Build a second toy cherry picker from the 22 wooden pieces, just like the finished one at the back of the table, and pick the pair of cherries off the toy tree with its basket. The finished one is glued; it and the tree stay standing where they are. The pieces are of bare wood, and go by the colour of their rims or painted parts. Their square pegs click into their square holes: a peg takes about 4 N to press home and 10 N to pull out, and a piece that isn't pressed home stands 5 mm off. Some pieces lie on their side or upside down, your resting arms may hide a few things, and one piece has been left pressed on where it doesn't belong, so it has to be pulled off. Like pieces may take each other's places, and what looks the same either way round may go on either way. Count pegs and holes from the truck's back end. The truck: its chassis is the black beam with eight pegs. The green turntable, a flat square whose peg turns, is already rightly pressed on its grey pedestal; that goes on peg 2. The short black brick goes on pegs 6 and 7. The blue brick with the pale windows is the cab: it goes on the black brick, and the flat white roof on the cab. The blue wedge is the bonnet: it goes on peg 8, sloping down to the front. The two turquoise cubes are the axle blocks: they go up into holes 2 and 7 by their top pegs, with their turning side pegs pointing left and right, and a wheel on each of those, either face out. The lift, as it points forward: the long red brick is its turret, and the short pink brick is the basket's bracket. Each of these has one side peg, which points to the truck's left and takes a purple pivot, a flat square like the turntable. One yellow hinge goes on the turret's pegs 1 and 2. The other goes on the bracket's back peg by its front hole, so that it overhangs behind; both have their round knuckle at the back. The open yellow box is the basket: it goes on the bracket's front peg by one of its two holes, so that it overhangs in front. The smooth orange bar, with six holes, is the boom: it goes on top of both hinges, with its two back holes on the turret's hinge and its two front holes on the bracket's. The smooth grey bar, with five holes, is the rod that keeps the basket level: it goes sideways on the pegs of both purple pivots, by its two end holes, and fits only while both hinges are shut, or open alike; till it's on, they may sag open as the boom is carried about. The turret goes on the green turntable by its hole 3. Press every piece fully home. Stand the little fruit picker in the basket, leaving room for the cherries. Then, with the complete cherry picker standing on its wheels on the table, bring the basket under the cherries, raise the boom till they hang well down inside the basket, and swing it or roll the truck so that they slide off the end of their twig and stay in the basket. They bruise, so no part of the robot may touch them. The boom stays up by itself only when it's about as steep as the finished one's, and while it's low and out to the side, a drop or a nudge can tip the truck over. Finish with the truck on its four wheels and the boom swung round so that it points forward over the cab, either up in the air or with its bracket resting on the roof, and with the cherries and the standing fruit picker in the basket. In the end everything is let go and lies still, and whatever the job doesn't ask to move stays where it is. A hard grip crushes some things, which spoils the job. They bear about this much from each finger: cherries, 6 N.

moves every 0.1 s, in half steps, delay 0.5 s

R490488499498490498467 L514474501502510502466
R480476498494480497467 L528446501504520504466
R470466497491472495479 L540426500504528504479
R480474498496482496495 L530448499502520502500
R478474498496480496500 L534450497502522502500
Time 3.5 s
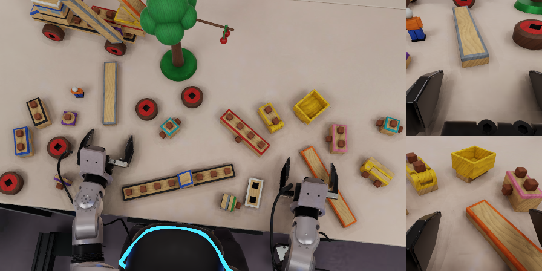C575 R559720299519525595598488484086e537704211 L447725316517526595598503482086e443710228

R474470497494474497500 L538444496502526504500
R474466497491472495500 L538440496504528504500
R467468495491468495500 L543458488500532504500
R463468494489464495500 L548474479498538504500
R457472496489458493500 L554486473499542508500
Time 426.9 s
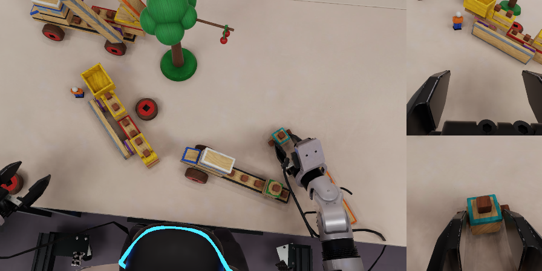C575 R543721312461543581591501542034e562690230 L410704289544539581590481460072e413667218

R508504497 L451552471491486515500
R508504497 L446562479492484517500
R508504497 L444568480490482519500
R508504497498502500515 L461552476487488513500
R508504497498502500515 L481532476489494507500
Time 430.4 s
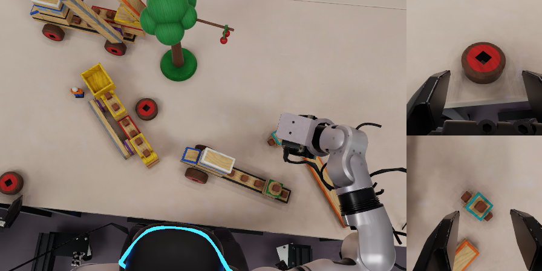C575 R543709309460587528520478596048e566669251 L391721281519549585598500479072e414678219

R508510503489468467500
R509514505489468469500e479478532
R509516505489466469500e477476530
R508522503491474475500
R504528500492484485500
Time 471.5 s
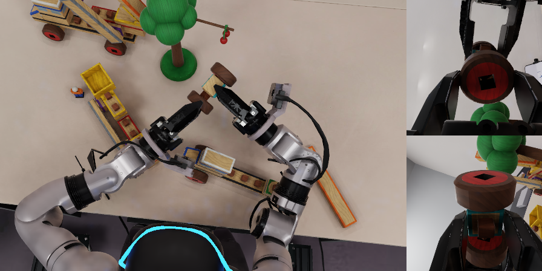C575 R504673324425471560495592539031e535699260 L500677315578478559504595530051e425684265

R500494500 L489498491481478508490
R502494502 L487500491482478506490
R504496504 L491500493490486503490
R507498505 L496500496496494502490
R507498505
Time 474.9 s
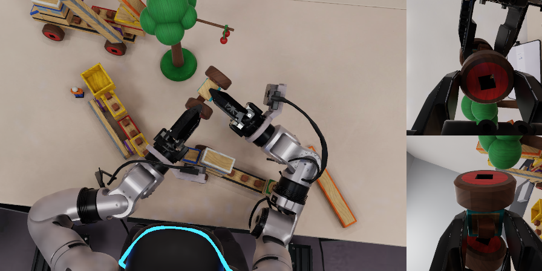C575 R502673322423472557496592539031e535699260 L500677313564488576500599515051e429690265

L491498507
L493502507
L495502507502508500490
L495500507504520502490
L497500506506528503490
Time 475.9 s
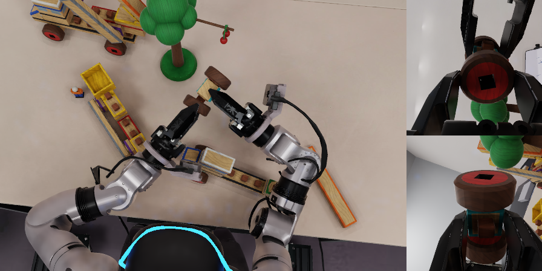C575 R502673322423472557495592540031e535699260 L499676314570474567507595530051e428690263

hold
hold
R494502499500498500490 L502498502496502498490
R491504495500496498490 L502496504496504500490
R489504493 L503494506
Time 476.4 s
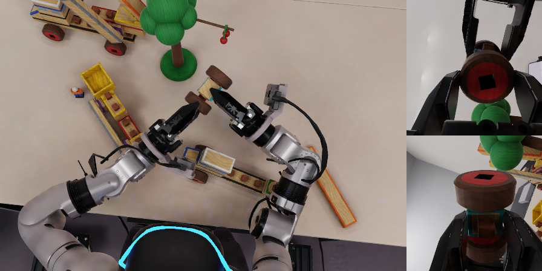C575 R502673322423471557495592540031e535699260 L499676314575473561509595531051e426687264

R485506491500492498490 L501494508498502500490
R483508490500492498490 L501492508498502498490
R481510490500490496490 L503492508496504498490
R481508492500492496490 L501492506
R479510490500490496490 L501494506
R479510488500490496490 L498494504
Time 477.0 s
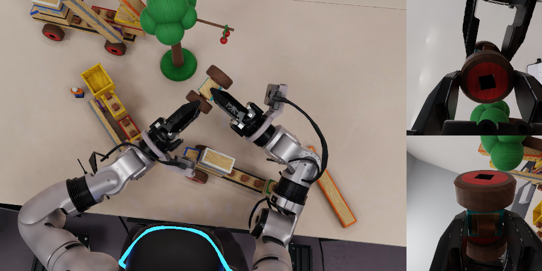C575 R502672322424471557495592540031e535699260 L500675315576474560510595529051e426686265

R479510488498490496490 L498494504
R479510488497490494490 L500494502
R479510488497490494490 L498494502
R479508488500490496490 L498494502
R479508488500490496490 L500494502
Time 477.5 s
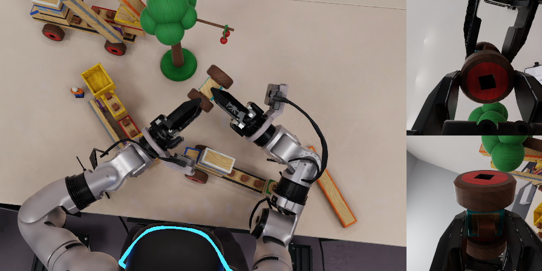C575 R503672322424470557494591540031e535699260 L500675316577475559511596526051e426686266

R491504495498494498490 L498500500
R504500504498498500490 L498506496500496500490
R504500504 L498504496
R504498504
R502498504500502502518
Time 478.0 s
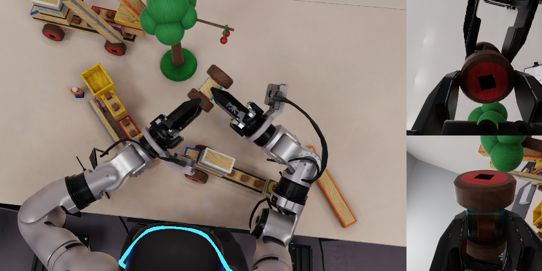C575 R503673322424470558494592540031e535699260 L500675316577476559510596526051e426686265

R502498504500502500518
R502498504500502500516
R505500506
R505500506
R503502506
R502502504
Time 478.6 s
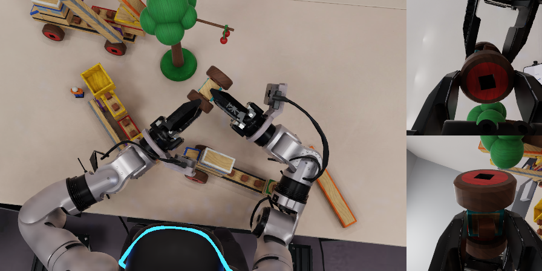C575 R502673322422470555493592539045e535699260 L500676315576476560510596526051e426686265

R510506497
R517508488
R533514473
R544516461
R533506469 L480506500486496499490
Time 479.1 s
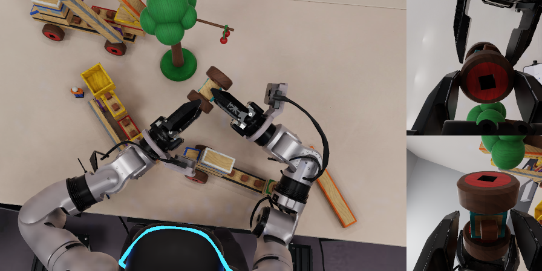C575 R503673322423471556494592539048e536699260 L500676315576476560510596526051e426686265

R514498482 L460514500470490501490
R501494492 L446516501458486500490
R501498494 L446510499455486496490
R502498496 L446510499455486496490
R502500496 L446512499455486496490
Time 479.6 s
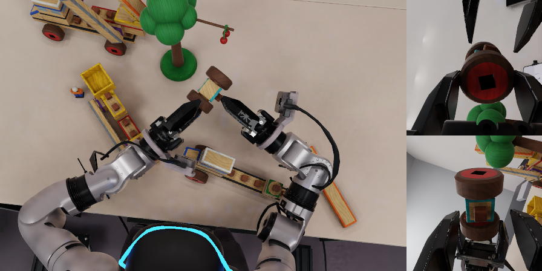C575 R509676318423472557496592538048e538700257 L499676315576477561509596525051e425685264

L450512499457482496490
L449514497459480496490
Re509500493 L451516495459476496490
Re509500493 L449516497462474498490
L451516495462474498490
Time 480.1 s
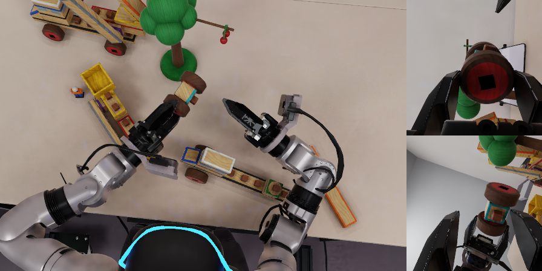C575 R509675317423471556494592539048e539700256 L487680315568499573507600494051e418680257

L447520495462474498490
L447520495460474498490
L449518497460474498490
L449516495462472498490
L447520495462472498490
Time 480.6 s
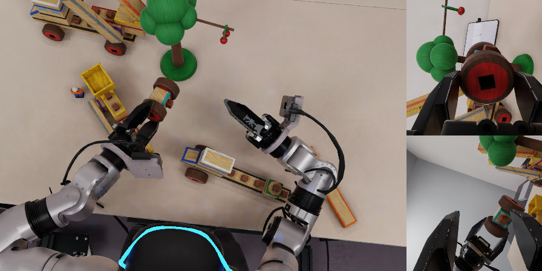C575 R510675317423471556494592539048e540700256 L476684314554522581513593467051e414674252

L447516493461470496490
L449514493461468496490
L449510493463466496490
L449512491463466496490
L447516491461466494490
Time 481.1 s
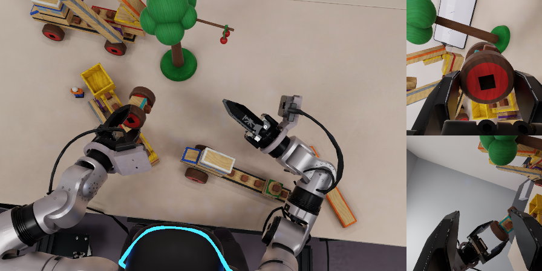C575 R509675317423471556494592539048e540700256 L465688312539545581522581445051e413669250

L449514491461466492490
L449514489461466492490
L450516487461466494490
L450520485459466494490e505470510
L450520487459464494490e505466510
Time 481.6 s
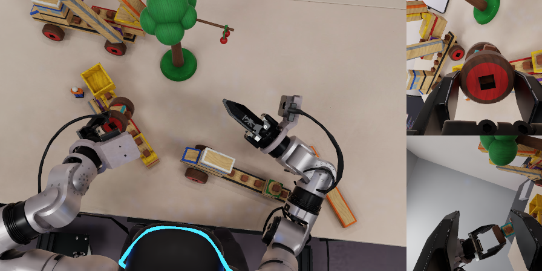C575 R509675317423471556494592539048e540700256 L456690310523563574537564433051e413666252

L450526485457464492490
L454532483459464488490
L454538481461464488490
L460538484462464486490
L464536485466464485490
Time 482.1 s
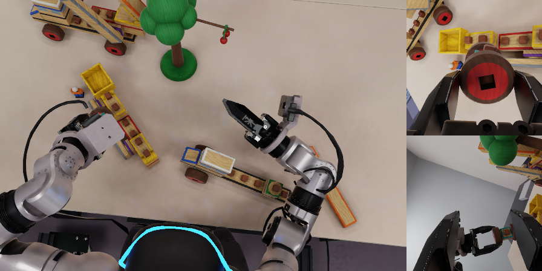C575 R509675317423471556494592539048e541700256 L446690309510579561555546431051e415663256

L462538484466464485490
L464540482466464485490
L462538484466464485490
L466554483468464485490
L464572485471466487490
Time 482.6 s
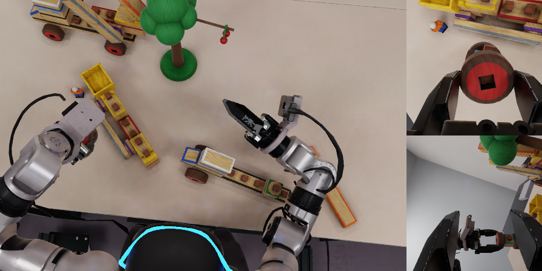C575 R510675317423471556494592539048e541700256 L437696306503592540575524438051e416660258

L477554492481478490490
L490530501493488493490
L496520504e500492498
L500518504e500490498
L504514500
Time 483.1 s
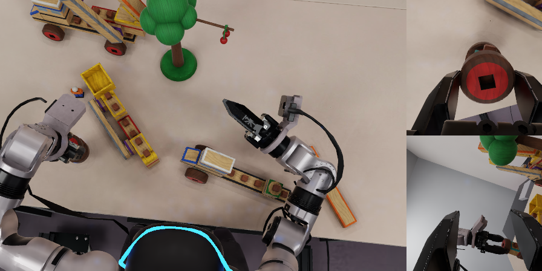C575 R510675317423471556494592539048e541700256 L430707302505598518589504455051e416660259

L500514496
L500508500
L500506500
L500506500
L500506500498498498519
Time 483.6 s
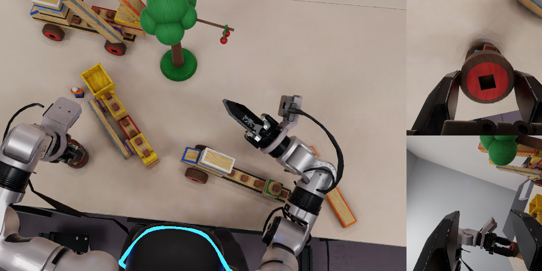C575 R510675317423471556494592539048e541700256 L429712303505599515591501458051e416661259

L500506500498498498519
L500506498498498498516e500492500
Le500490498
hold
hold
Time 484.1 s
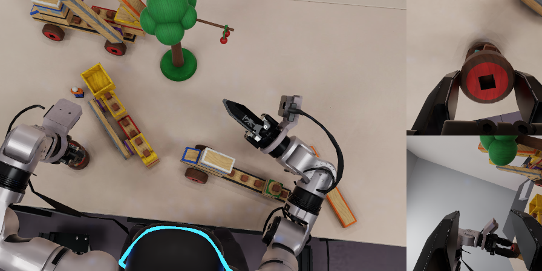C575 R510675317423471556494592539048e541700256 L429713303506599516591501459053e416661259

hold
L500486502
L500476500
L498456496
L495442492
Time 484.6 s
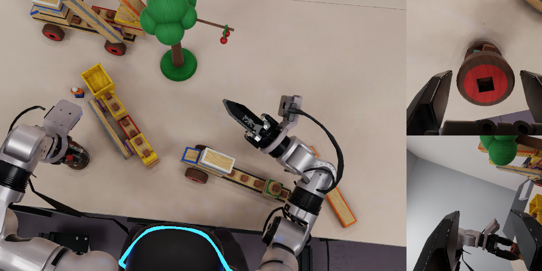C575 R510675317423471556494592539048e541700256 L429714302506599515591500459068e416660259

L519448510506510495484
L545464524509522487484
L545482524507522489491
L549482529511524487500
L557482530513528485500e512488517
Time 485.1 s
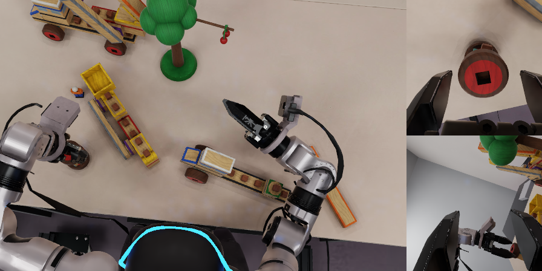C575 R510675317423471556494592539048e541700256 L429707303507598516592500460068e417658259

L549484529511524487500e511486513
L554490521509526487500
L564496518506530483500
L578494518512538479500
L582492516514542478500
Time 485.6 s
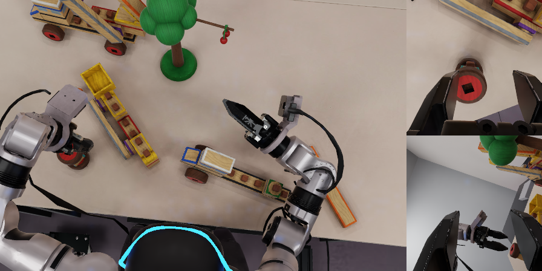C575 R510675317423471556494592539048e541700256 L440700308521596521584494446054e418656262

L578494512514542480500
L581496510514542480500
L577498504512542483500
L576496500512542483500
L572496493512542483500
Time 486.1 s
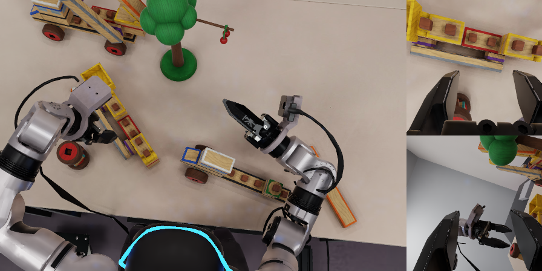C575 R510675317423471556494592539048e541700256 L454698312538590521568488428054e421656266

L569496485512544483500
L564496479513544485500
L566494477511544485500
L543496484507530489500
L537498484507528491500
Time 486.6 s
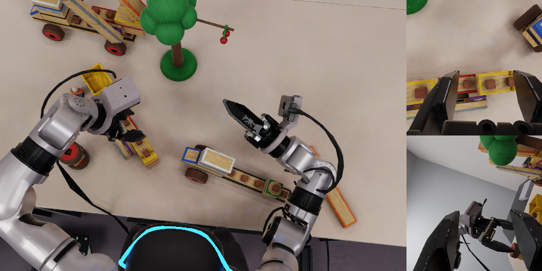C575 R510675317423471556494592539048e541700256 L471698313556582513540486410054e424659269

L533500485507526491500
L538500482507528491500
L525498487505518493500
L519500490506516495500
L517502488506514497500
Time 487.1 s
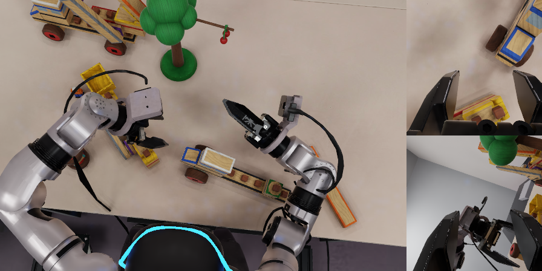C575 R510675317423471556494592539048e541700256 L482698308567575501514488402054e426662272

L519502488506516497500
L517502486504516498500
L517502486504516496500
L515502488504514496500
L513500491504512498500
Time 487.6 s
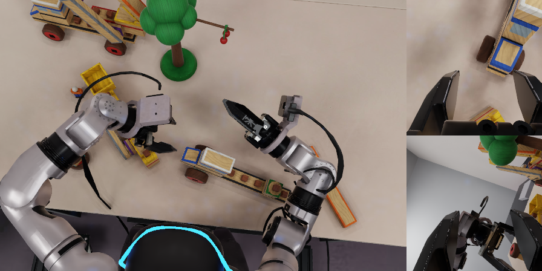C575 R510675317423471556494592539048e541700256 L487699306570571494500491400054e427664274

L509500493502510498500
L506498495502506500500e502508502
L504498498
L504494500
L504492502
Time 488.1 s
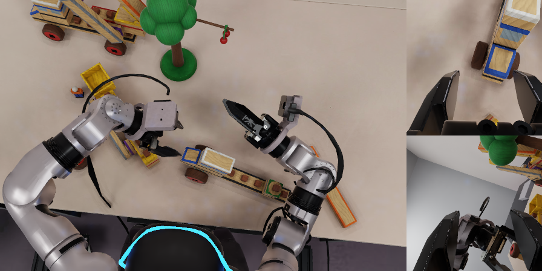C575 R510675317423471556494592539048e541700256 L490699303571570489491494401054e428665274

L504494500
L504494500
L502496500
hold
hold
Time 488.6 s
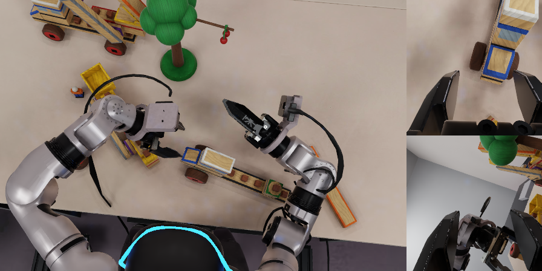C575 R510675317423471556494592539048e541700256 L490700303571570488490493401054e429666275

L517506484504516496500
L527514471505528493500
L525514473505526493500
L518520480504518496500
L518522482502512498500
L520522482500512498500
